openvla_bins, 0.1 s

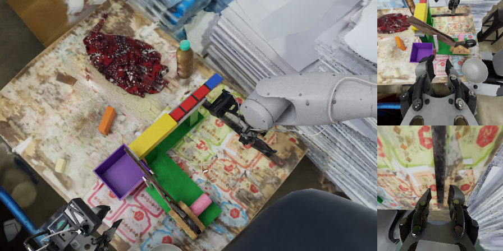R 170 28 1018, 0 32 95, 65 -72 24, 41. L -166 201 799, 57 -42 70, 73 65 -21, 24. Camera 998, 0 -32 -95

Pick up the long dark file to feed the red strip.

128 129 130 128 128 128 86 128 128 128 128 128 128 53
